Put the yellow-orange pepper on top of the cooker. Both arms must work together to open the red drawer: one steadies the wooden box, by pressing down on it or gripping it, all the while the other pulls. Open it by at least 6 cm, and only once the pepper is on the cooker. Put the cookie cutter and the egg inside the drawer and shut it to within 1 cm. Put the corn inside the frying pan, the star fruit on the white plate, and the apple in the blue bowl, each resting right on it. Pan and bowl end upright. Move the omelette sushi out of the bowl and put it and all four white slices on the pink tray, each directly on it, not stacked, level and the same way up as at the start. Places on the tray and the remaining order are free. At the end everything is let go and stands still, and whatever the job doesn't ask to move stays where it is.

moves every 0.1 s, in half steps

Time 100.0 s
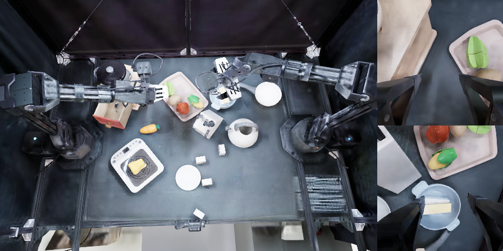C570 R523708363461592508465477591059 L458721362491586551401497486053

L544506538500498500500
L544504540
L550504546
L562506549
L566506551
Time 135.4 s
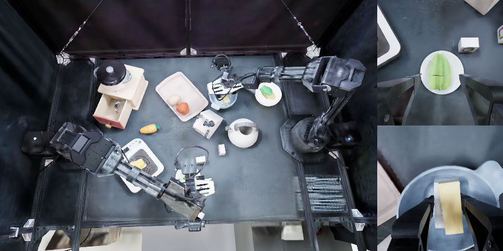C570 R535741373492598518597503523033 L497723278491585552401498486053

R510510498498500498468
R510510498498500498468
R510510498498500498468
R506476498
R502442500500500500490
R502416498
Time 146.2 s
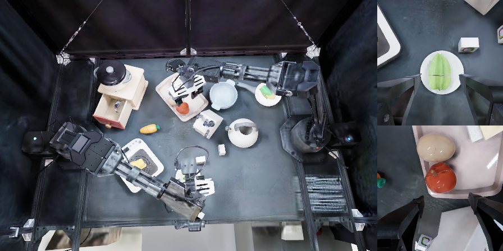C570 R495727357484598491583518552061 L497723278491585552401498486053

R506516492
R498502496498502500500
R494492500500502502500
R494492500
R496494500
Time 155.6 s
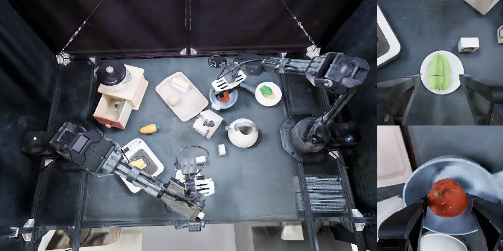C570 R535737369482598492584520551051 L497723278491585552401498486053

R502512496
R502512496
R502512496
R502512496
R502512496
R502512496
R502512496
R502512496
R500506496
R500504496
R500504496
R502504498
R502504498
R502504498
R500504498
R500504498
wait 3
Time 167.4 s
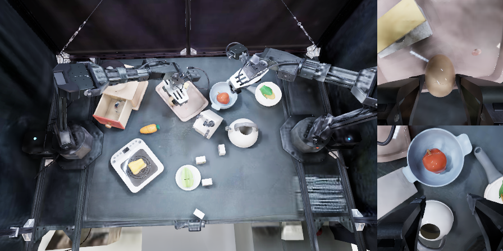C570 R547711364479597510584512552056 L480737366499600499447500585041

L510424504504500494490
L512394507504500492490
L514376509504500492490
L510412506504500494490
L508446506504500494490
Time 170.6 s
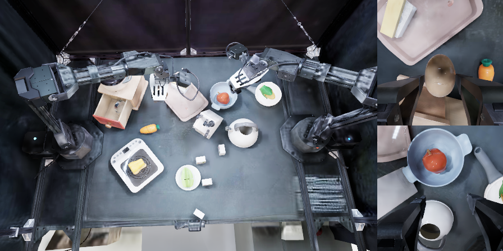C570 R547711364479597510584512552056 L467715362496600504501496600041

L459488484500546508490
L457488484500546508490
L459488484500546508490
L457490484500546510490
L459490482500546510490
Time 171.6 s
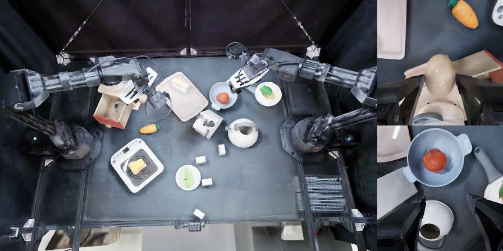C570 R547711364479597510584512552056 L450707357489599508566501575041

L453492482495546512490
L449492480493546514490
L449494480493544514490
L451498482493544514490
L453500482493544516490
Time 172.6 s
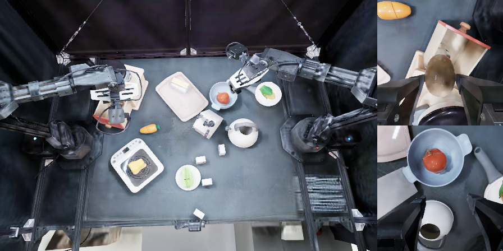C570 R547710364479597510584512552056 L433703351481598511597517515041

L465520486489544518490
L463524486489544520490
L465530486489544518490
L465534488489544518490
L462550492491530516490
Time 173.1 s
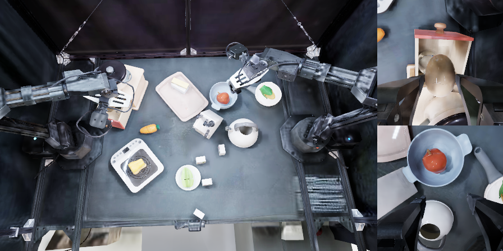C570 R547710364479597510584512552056 L427706349477597512596525484041

L460564496493518512490
L464578498494508510490
L470580503494504510490
L476572503496500510490
L478562503496500510490
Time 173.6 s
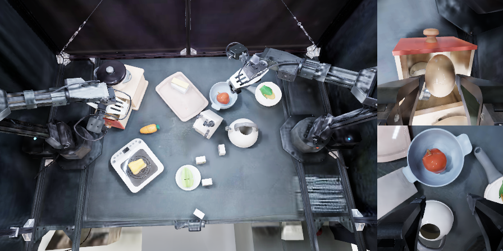C570 R547710364479597510584512552056 L421718348476596512593527476041

L480554501496500508490
L480548501496500508490
L482542499496500508490
L484532497496498508490
L484528499496498508490
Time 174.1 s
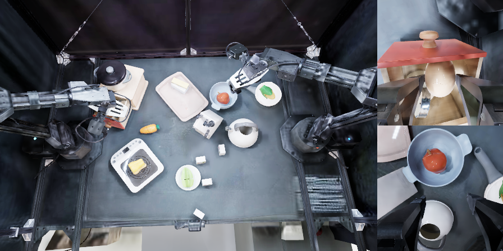C570 R547710364479597510584512552056 L419725349476596512593527475041

L484528499496498510490
L484530499496498510490
L484528497496500508490
L486522497496498508490
L486518497496498508490
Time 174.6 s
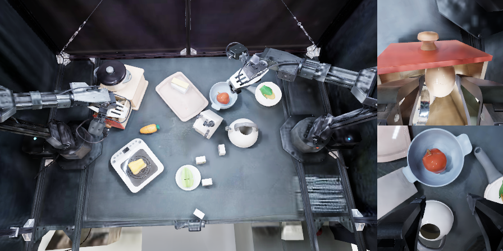C570 R547710364479597510584512552056 L419728349476596512593527475041

L490512498496500508490
L492510496498502506490
L492510496498502506490
L492510496498502506490
L492512496496500508490
L490512494496500508490
L492512494496500508490
L492512494496500508490
L492512494496500508490
L492512496496500508490
L492512496496500508490
L492512496496500508490
L492512496496500508490
L492512496496500508490
L492512496496500508490
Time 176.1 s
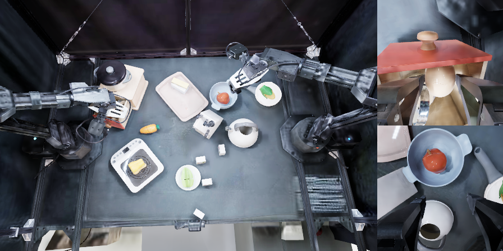C570 R547710364479597510584512552056 L419728349476596512593526475041

L492512496496500508514
L492508496498500506506
L494504498
L496504498
L496504498
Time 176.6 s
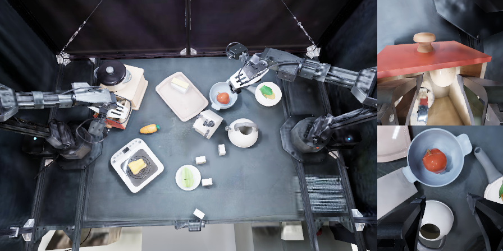C570 R547710364479597510584512552056 L418729349474596511592528475047

L496504498
L496504498
L504476494498500504500
L512448491496500508500
L525420487
L531406487
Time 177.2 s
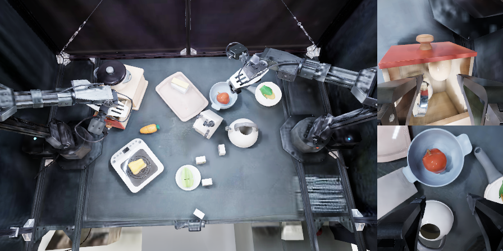C570 R547710364479597510584512552056 L419721347469595509591532475047

L512422467506504496486
L490444447510504494486
L485464445512506495492
L479496441514506493477
L475520437516504491478
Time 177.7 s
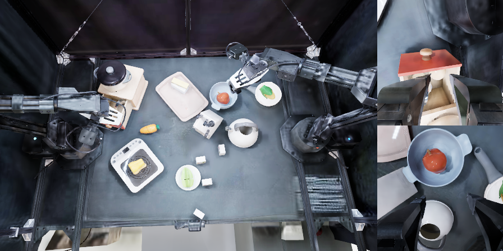C570 R547710364479597510584512552056 L417712336473595518592531476019

L479528441514506491487
L482546459510506494494
L487558475508504496495
L493554488504502498500
L494548496
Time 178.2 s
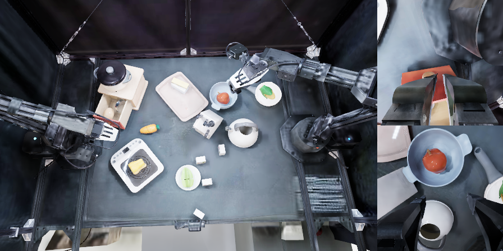C570 R547710364479597510584512552056 L414722329479594526593528475006

L496542502
L496538504
L498528504
L498524502
L496522502
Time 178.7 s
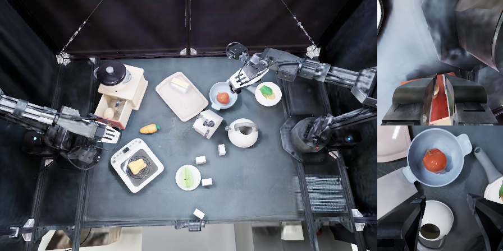C570 R547710364479597510584512552056 L414728329479594526593528475006

L496520502
L496516502
L498510502
L498506502
L504500500500498498500
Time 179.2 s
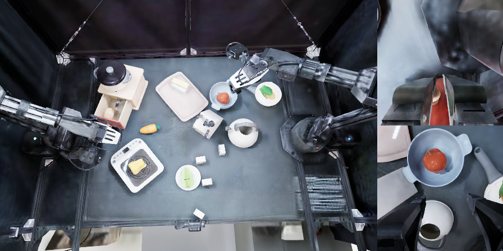C570 R547710364479597510584512552056 L414730329479594526593528475006

L506498498
L508496498500500496500
L510496498
L508496498
L508498498
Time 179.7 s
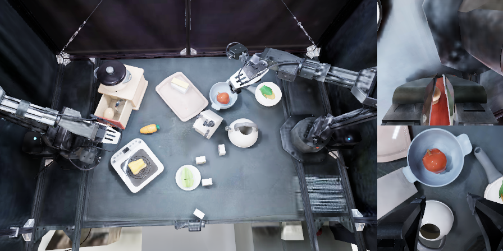C570 R547710364479597510584512552056 L414730329480594526593527475006

L506498498
L506498498
L506498498
L506498498
L506498500
L506498500
L506498498
L506498498
L506498500
L506498500
L506498498
L506498498
L520488507500498494500
L533480516499496486500
L536482538499496488500
L533486558498498494500
L531490574
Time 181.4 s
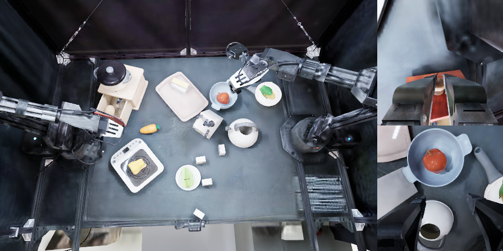C570 R547710364479597510584512552056 L418728335483595525594523476006

L530492582
L523494561
L523494561502498496500
L525494561504500494500
L521494557
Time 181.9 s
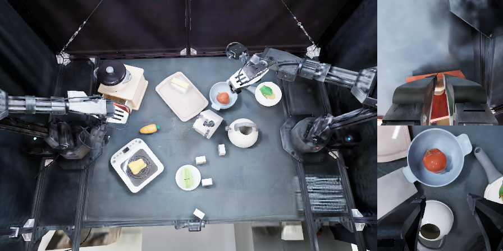C570 R547710364479597510584512552056 L422728348484596524595522476006

L520494551
L518494545
L516492535
L515494531
L515494529
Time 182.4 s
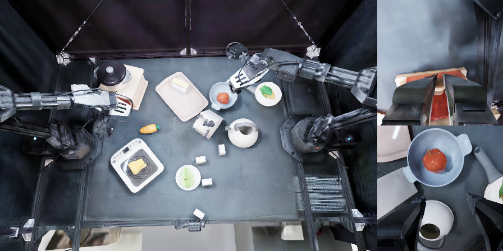C570 R547710364479597510584512552056 L423728355484596524595522477006

L513492529
L511494525
L511494521
L511494517
L506496510502502498500
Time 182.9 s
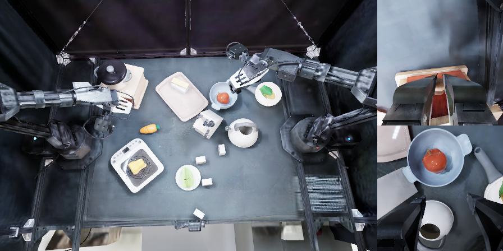C570 R547710364479597510584512552056 L424728357484596524595522476006

L502500506502502500500
L498502500502504502500
L498504500
hold
hold
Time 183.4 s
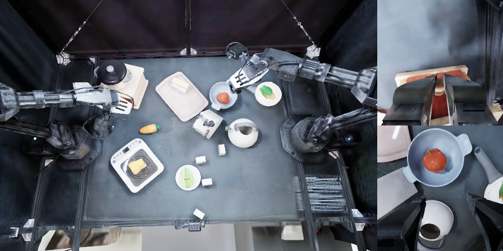C570 R547710364479597510584512552056 L424729357484596525594522475006

hold
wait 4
R495498470502504496500 L487494477500498500500
R489496441502510494500 L476488453498498502500
R490496449502504494500 L480490457
R491496445504504494500 L492470468
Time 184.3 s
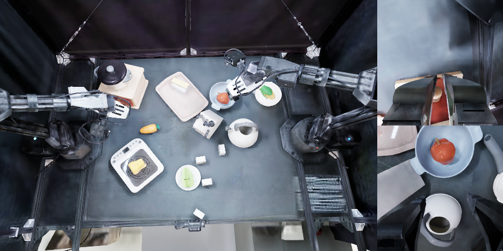C570 R545710357482598512586510550056 L421727352483595525594524475006

R493496440506510492500 L497450476500498498500
R487496427508510492500 L503436478
R486494423508510492495 L507424484
R486492425510510494495 L507418488
R485492427510510494500 L504418490
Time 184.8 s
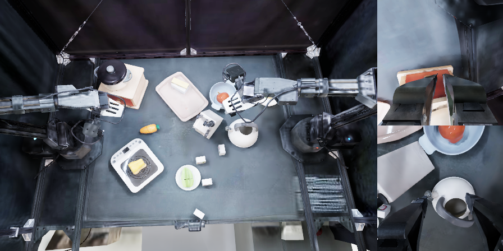C570 R543709342487598517591504541052 L420716349482595526594524477006

R483494427512510497500 L504420490
R483494427514510499500 L504420490
R483494429514510499500 L504424490
R481502427514510501500 L504436490498504496500
R481508427516512503500 L506448490498506496500
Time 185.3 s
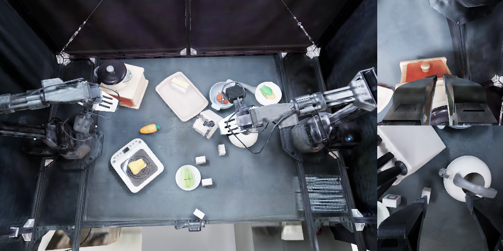C570 R539708324490596527595501531052 L419700347482595526594524477006

R483512429516510503500 L506454492498504496500
R485526435518510503495 L506470494
R485542441520512505495 L506482496
R484546447520512505500 L508490496
R486546457518508507500 L508490496
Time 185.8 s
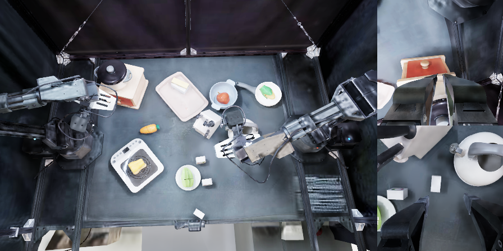C570 R536716309490592539598501522047 L419697347483595526594524477006

R488544467514506507500 L508490496
R491540476512506505500 L508490496
R493534484512506503500 L508490496
R495528488510504502500 L508490496
R492520496508502502500 L506494496
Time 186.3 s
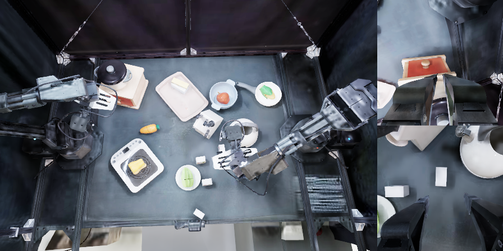C570 R535723304489588545598503518047 L419696347483595526594523476006

R494518502508502502500 L506496498
R496516508506504502500 L506496498
R498516508506504500500 L504496498
R498516508506504500500 L504496498
R500518510508504498500 L504496498
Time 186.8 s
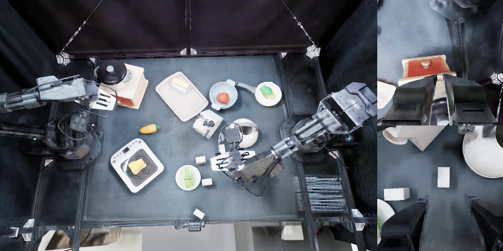C570 R533727304489587548599504515047 L419696347483595526594523476006

R500510508506502500500 L504496498
R502506506 L504496498
R502502506 L506494500
R502502506 L504496500
R504502506
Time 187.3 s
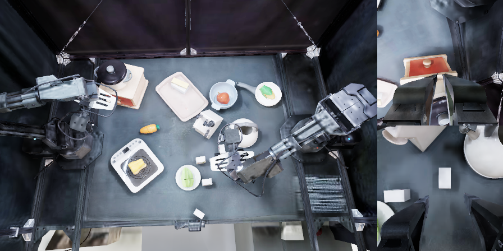C570 R533728304489587549599504515047 L420695347484595525594522476006

R504502506
R504500506
R504500506
R504502506
R502502504
R504502506
R504502506
R504502506
R501528518504504498500
R499556530504506496500
R503550530504506496500
R504550540504506496500
R506554544504502498500
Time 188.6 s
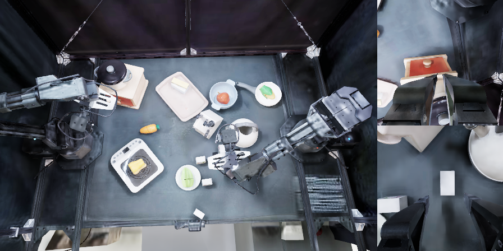C570 R532736307490587549599504513047 L420695347484595525594522476006

R504554542
R506546538
R509528528504502496460
R509514520504502496460
R509506516504502496467
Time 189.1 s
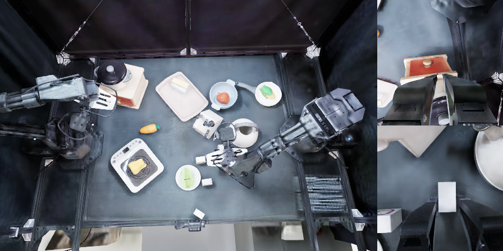C570 R531743311490587549599504513020 L420695347484595525594522476006

R509504514504502498480
R509504514504502498481
R509506514504502496481
R505472512504502498490
R502438508502500500490
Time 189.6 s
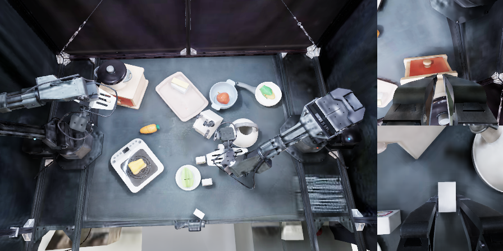C570 R532741311491586550599503513020 L420695347484595525594522476006

R500412506
R500402502502500502490
R502432504
R502464504
R500484504
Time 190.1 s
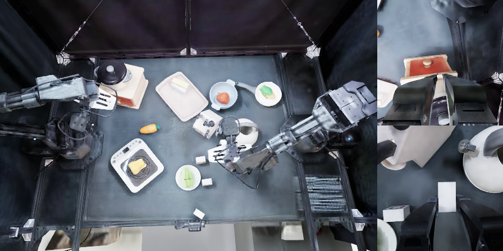C570 R532729312491586550599503512020 L420695347484595525594522476006

R500490502
R500490502
R500490502
R500490502
R500490502
R500492502
R498492502
R498496502
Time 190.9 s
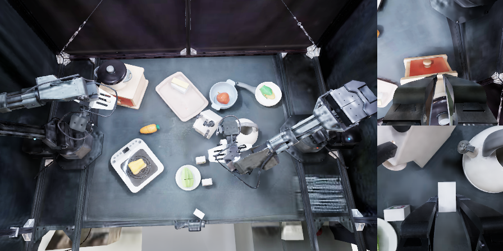C570 R532728312491586550599503512020 L420695347484595525594522476006

R498496502
R498496502
R498496502
R498496500
R498496500
R498496500
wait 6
R498466504496496500490
R498434508494492500490
R498400508492486502490
R498384508490484502490
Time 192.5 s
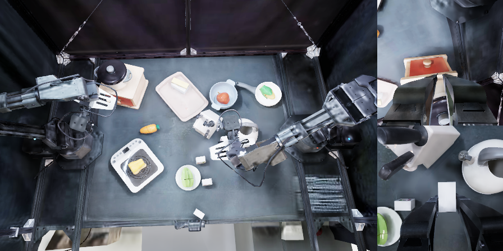C570 R532715312486587547598504521020 L420695347484595525594522476006

R495376512490482500490
R491376516490480500490
R474406535492482498490
R462438550494484496490
R455460558494486494490
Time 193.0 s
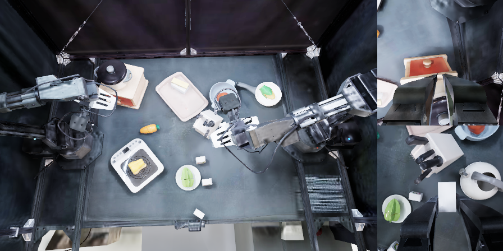C570 R529694316481590540593504537020 L420695347484595525594522476006

R451482564496488494490
R447498566496490496490
R443508567498490496490
R458510548498494498490
R458510550498494498490
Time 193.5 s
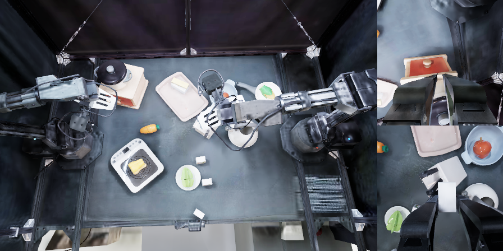C570 R519690330480591537589501546020 L420695347484595525594522476006

R451510556498490498490
R443512569498490498490
R459512554
R459510552498494500490
R451508556498490500490
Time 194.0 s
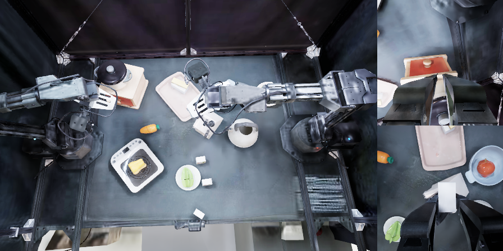C570 R511691340478591535585500553020 L420695347484595525594522476006

R443510567500488500490
R459510554
R459508554500494502490
R451508558498490502490
R445508571498488502490
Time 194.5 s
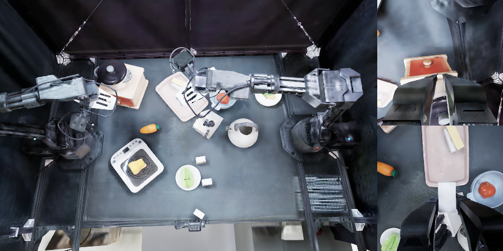C570 R501691351476591534579499561020 L420695347484595525594522476006

R461506556
R461514554500494504490
R453522556502488506490
R445528565502484506490
R459548562500486506490
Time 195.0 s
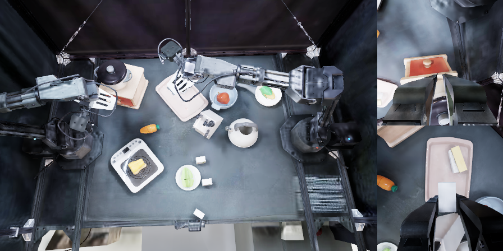C570 R491694364471590532572499570020 L420695347484595525594522476006

R472568549500486506490
R478582535500486506490
R489572522498490502490
R497576514498490502490
R502584510498490504490
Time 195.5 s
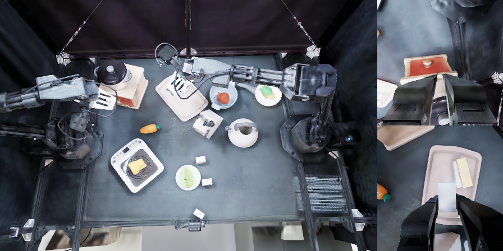C570 R487707369464589529563500577020 L420695347484595525594522476006

R502596508500488506490
R504570508498492504490
R506574508498492502490
R506582506500490504490
R506594506500490504490
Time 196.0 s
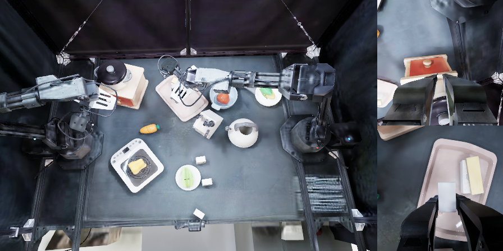C570 R486722369458587527555501583020 L420695347484595525594522476006

R506594506498494504490
R508588506498496502490
R508566508
R510556508
R510552508
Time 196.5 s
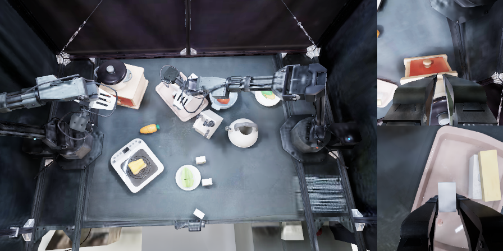C570 R486735368456586525551501586020 L420695347484595525594522476006

R510550508
R510540508
R510536508496506500490
R510532508496506500490
R510532508498506500490
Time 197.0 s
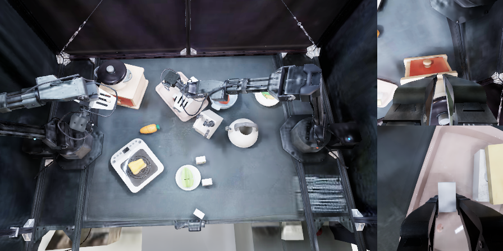C570 R486741368456586525551501586020 L420695347484595525594522476006

R510526506
R510520508
R510516506
R502510500496504502490
R496502496496502502490
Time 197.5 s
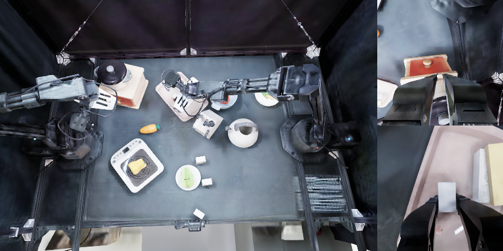C570 R486742369456586526551501586020 L420695347484595525594522476006

R498504496
R500504498
R500504500
R500504500
R500504500
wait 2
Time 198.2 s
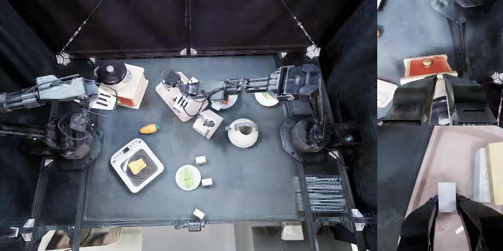C570 R486742369456586525552502586020 L420695347484595525594522476006

hold
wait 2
R500504502
R500504500
hold
R500502500500500500520
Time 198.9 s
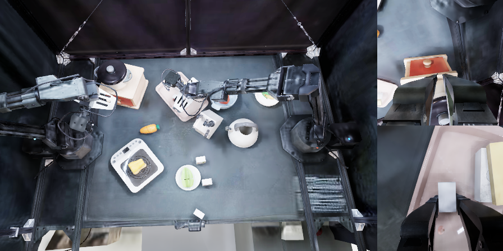C570 R486742368455586525552503585021 L420695347484595525594522476006

R500502500500500500520
R500502500500500500517
hold
hold
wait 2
R516474491
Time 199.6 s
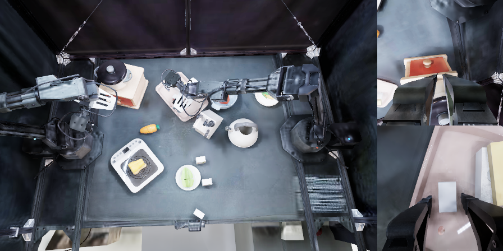C570 R486742368455586525552503585039 L420695347484595525594522476006

R533448482
R542420464500496496500
R537404446498490494500
R524408421495480486500
R510410406493474480500
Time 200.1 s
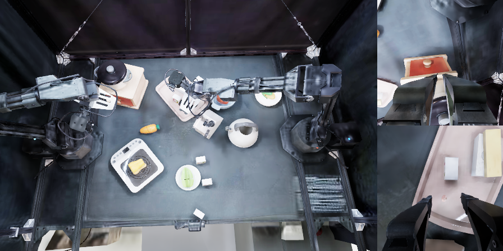C570 R494729359461590520546500589039 L420695347484595525594522476006

R488436405491476480500
R472458409493478482500
R470478418493480482500
R466492422493480482500
R462496422493480482500
